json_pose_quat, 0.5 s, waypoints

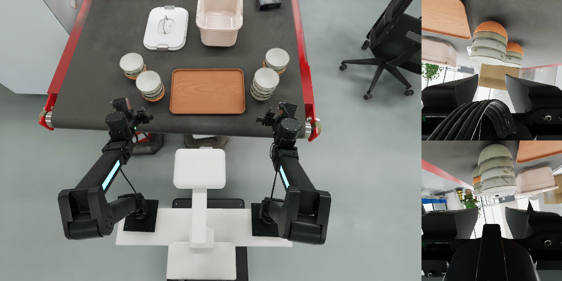R 385 -277 188, 93 -4 -36, 12 98 19, 41. L 378 283 176, 88 3 -47, -12 98 -18, 42. Camera -42 -40 937, 36 2 -93, 4 -100 -1
{"right": {"position": [0.385, -0.277, 0.188], "rotation": [0.562, 0.102, 0.819, 0.045], "gripper": 0.041}, "left": {"position": [0.378, 0.283, 0.176], "rotation": [0.514, -0.099, 0.851, -0.043], "gripper": 0.042}}

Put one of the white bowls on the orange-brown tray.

{"right": {"position": [0.528, -0.309, 0.172], "rotation": [0.406, 0.243, 0.874, 0.110], "gripper": 0.036}, "left": {"position": [0.506, 0.322, 0.159], "rotation": [0.304, -0.210, 0.925, -0.085], "gripper": 0.036}}
